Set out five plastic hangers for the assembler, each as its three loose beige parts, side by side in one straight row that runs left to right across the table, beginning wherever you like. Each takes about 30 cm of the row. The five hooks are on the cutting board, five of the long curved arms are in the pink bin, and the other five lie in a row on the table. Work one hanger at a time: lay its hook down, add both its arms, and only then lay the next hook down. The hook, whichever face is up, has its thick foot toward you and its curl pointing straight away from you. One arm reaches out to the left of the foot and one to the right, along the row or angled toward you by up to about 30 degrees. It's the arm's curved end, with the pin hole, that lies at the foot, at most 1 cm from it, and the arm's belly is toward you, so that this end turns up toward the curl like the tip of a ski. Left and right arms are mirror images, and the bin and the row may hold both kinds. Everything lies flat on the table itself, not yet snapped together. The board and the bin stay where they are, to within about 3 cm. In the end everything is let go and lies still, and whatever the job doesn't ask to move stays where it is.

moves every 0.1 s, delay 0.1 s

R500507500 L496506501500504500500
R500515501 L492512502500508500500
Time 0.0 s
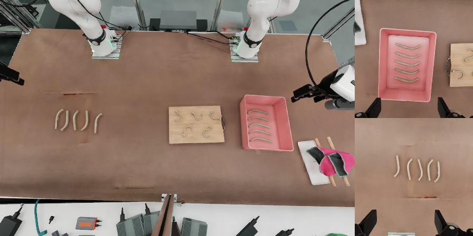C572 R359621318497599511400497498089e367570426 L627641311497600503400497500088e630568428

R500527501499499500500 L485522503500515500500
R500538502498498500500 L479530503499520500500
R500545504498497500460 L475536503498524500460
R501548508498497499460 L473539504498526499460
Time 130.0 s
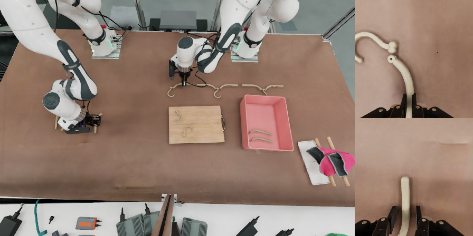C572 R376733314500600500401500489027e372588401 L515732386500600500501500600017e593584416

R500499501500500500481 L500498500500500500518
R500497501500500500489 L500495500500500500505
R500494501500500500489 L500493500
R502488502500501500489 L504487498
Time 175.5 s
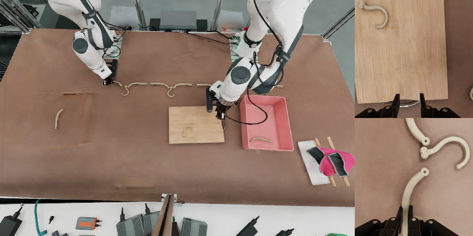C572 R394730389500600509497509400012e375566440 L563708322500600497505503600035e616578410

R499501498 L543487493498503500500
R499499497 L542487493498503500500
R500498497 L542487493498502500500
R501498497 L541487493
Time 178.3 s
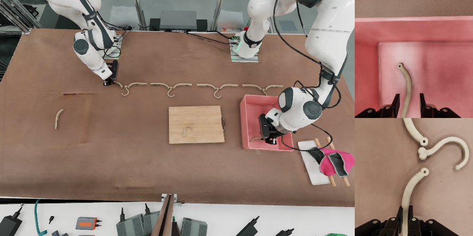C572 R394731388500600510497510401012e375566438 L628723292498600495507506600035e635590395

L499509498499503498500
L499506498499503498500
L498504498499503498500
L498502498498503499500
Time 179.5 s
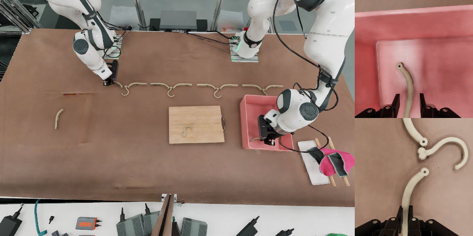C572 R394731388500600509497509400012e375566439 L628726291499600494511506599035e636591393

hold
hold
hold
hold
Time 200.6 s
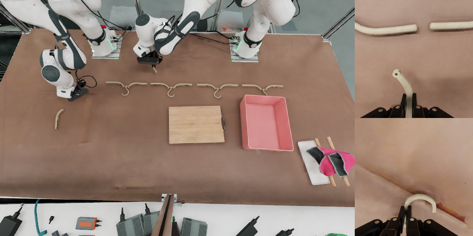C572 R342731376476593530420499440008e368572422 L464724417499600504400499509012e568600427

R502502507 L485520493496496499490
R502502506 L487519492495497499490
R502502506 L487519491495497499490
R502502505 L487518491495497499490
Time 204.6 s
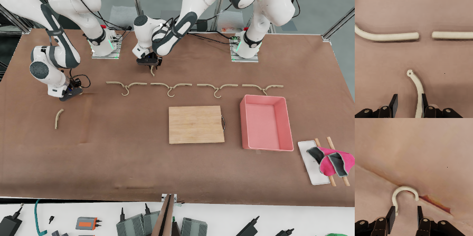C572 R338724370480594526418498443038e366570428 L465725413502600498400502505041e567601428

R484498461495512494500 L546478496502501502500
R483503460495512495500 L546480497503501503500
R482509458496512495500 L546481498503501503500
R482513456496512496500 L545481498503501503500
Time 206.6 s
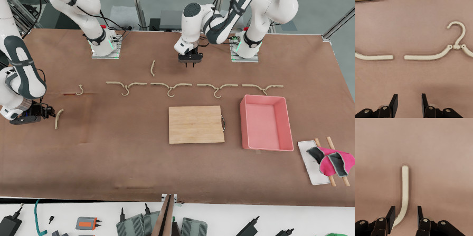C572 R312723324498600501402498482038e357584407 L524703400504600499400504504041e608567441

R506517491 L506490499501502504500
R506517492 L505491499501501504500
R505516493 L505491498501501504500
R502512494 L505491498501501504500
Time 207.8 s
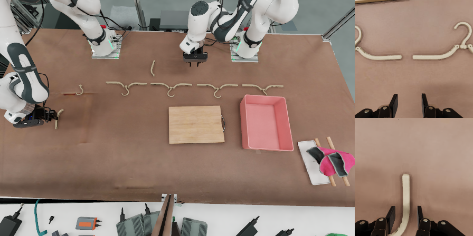C572 R314728321500600500401500483038e356587403 L530700400502600500400502504041e613566446

R501496503 L498496498
R501497503 L499498499
R501497504
R501498504
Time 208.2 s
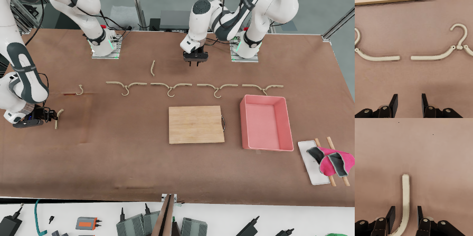C572 R313728321500600500401500483038e356587403 L529699399500600500400500505041e614565447

R502499505
R502500505
R501500504
R501500503
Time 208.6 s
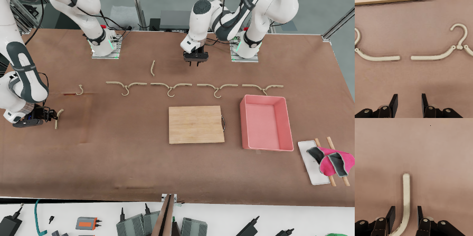C572 R314727321500600500401500483038e356586403 L529699399500600500400500505041e614565447

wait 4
R499504498
R499507497
R499510496
R499513496
R499513496
R499515495
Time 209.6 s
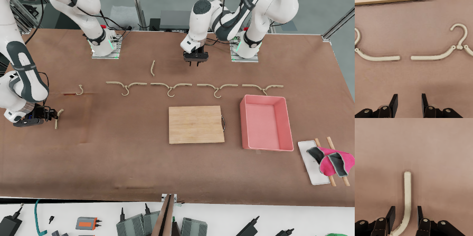C572 R314727322500600500401500483038e356586404 L529699399500600500400500505041e614565447

R499517494
R499518494
R499519493
R499518492
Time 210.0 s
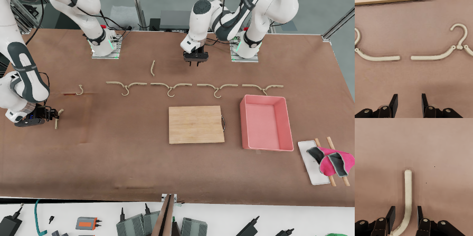C572 R314729323500600501401500483038e356587403 L529699399500600500400500505041e614565447

R498517491
R498515490
R498513490
R498512490
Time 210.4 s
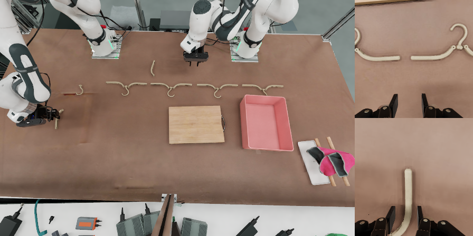C572 R314730324500600502401501483038e356587402 L529699399500600500400500505041e614565447

R498511490
R498511490
R498511491
R498508492
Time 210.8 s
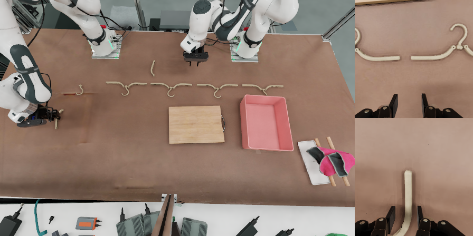C572 R314732323500600501401500483038e356588402 L529699399500600500400500505041e614565447

R497505493
R497501495
R498498497
R500497500
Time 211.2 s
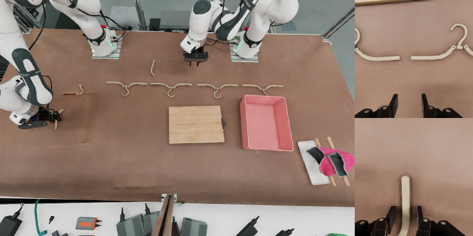C572 R314734321500600500401500483038e356590400 L529699399500600500400500505041e614565447

R501497501
R502498502
R502498503
R502498503
R502498503
R502498503
R502498503
R502498503
R502498503
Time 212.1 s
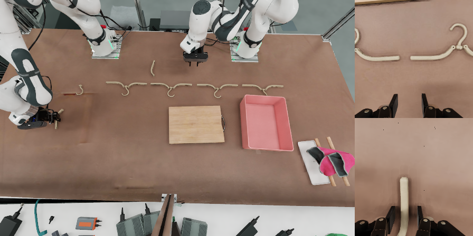C572 R313734320500600500401500483038e355590400 L529699399500600500400500505041e614565446

R501498502
R501498502
R501498501
R501498501500500500462
R501498501500500500462
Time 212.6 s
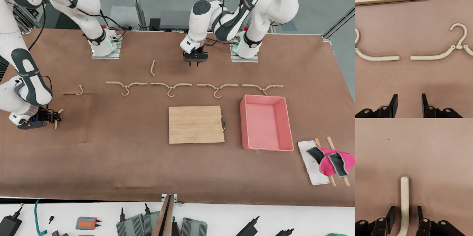C572 R314734321500600500401500483038e355590400 L529699399500600500400500505041e614565446

R501499501500500500463
R501499502500500500478
R500497502500500500489
R500495502500500500489
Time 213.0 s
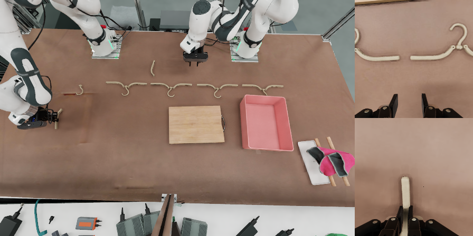C572 R314733321500600500401500483012e356590400 L529699399500600500400500505041e614565446

R500488504500501500489
R500482506500503500490
R500476515500509500490
R500471524500515501490
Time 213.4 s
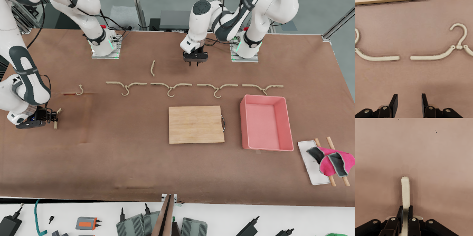C572 R314730321501600500401501484012e356588402 L529699399500600500400500505041e614565446

R500475533501522501490
R502479539501527501490
R504487542501529501490
R504494542500530501490
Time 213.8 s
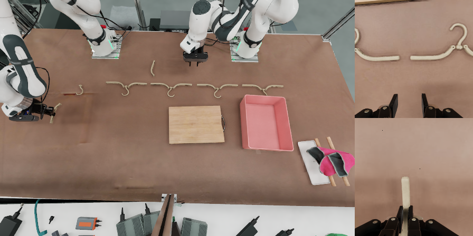C572 R314724329501600500400501504012e357582408 L529699399500600500400500505041e614565446

R503497540500530502490
R501499538499530503490
R501498536498530503490
R501497535498530503490
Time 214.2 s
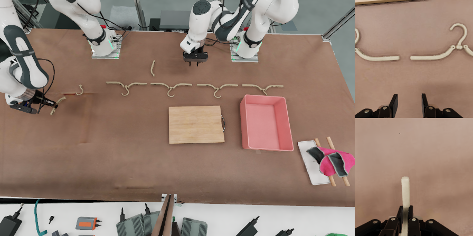C572 R315723342502600503405501532012e359577415 L529699399500600500400500505041e614565446

R501496535497530503490
R501495534497530502490
R500495534497530502490
R500495533497530502490
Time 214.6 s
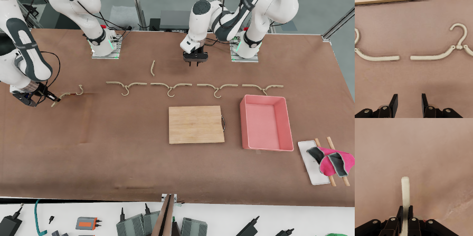C572 R316724353502600503418500557012e360574421 L529699399500600500400500505041e614565446

R500494532497530503490
R500494532497530503490
R500494532497530503490
R499493532498529503490
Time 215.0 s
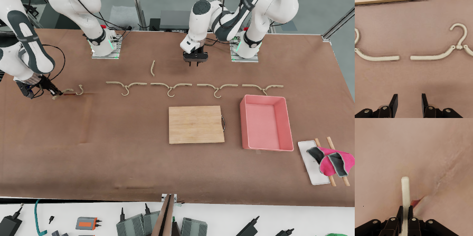C572 R317724365503600503438500579012e359571427 L529699399500600500400500505041e614565446

R498492533498529504490
R497492532498529504490
R498493531497529504490
R499494530496528503490
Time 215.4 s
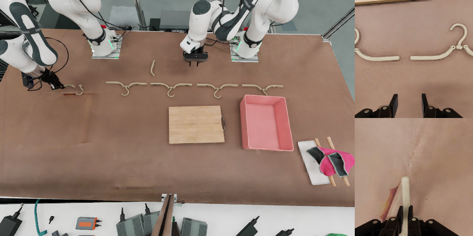C572 R317724377503600504464497593012e358568434 L529699399500600500400500505041e614565446

R498499527496526503490
R497502522496523503490
R495503515497518504490
R492504509497513504490
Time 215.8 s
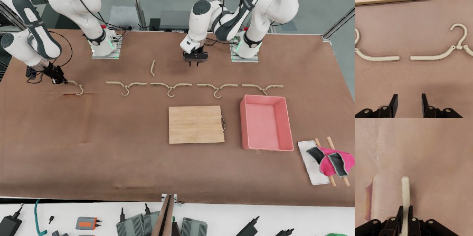C572 R319726387503600503488498599012e357566440 L529699399500600500400500505041e614565446

R491505504497510504490
R489505501497509504490
R488505499497508503490
R487506498498507503490
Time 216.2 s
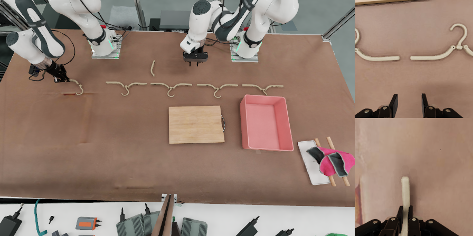C572 R321728390503600502497498600012e357566440 L529699399500600500400500505041e614565446

R486508497498505504490
R486509497499503504490
R486510497499502505490
R485510497500502505490
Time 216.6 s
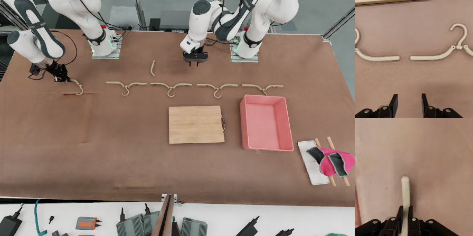C572 R321729391504600500502500600012e357567439 L529699399500600500400500505041e614565446

R484508497500501505490
R484506496500501505490
R483504495500501505490
R483503494499501505490
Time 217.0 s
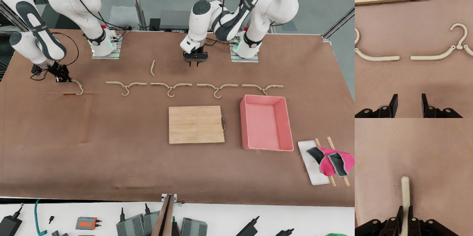C572 R322731391504600501502499600012e358567437 L529699399500600500400500505041e614565446

R483502494499501504490
R483502494499501504490
R485503495500500504490
R489502495
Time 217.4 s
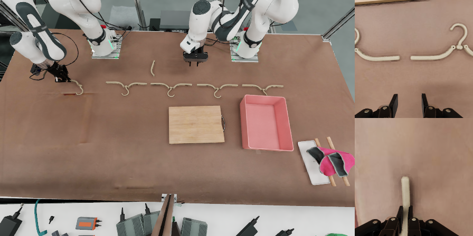C572 R320731391502600500503500600012e358568436 L529699399500600500400500505041e614565446

R493502496
R495501496
R497500497
hold
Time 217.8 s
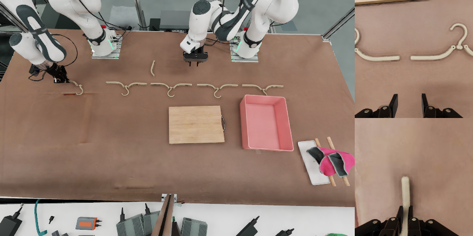C572 R317731390500600500503500600012e358568434 L529699399500600500400500505041e614565446

R502499500
R504499500
R504499500
R504499500
R503499501
R503499501
R503499501
R503499501
R504499501
R506500502500501499490
R506501502
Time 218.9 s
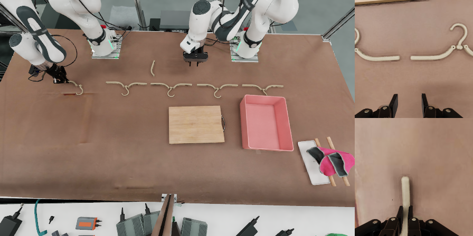C572 R316732390499600501503500600012e358569433 L529699399500600500400500505041e614565446

R507502503
R506503502
R505503502
R503503502
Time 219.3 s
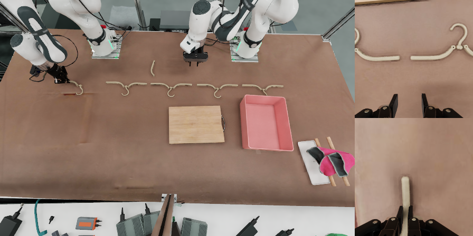C572 R318732390500600501503499600012e358569432 L529699399500600500400500505041e614565446

R500502502
R498502503
R498502503
R498502503
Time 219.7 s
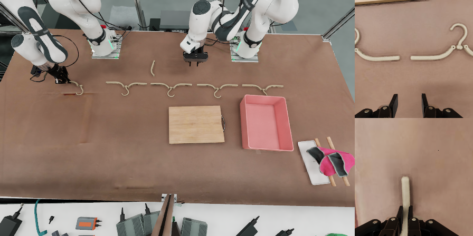C572 R319732390500600501504499600012e358569432 L529699399500600500400500505041e614565446

R497502503
R497502502
R496501502
R497501501
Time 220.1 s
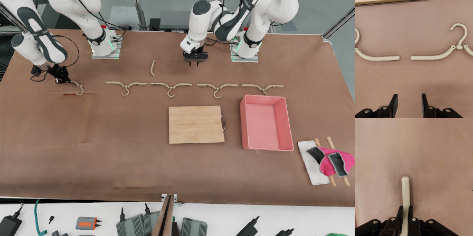C572 R319732390501600500504500600012e358569432 L529699399500600500400500505041e614565446

R498501501
hold
hold
hold
